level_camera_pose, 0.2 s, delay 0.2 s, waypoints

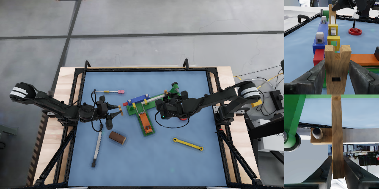R 131 891 417, -30 50 81, -94 0 -34, 12. L -143 903 325, 91 26 32, 33 0 -94, 28. Camera 1031, -1 91 42, 100 1 0
R533723354470550581406500466012 L464726331591526532533500406028

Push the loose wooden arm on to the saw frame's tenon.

R530723353470551581406498466000 L464726331591526532533500406000
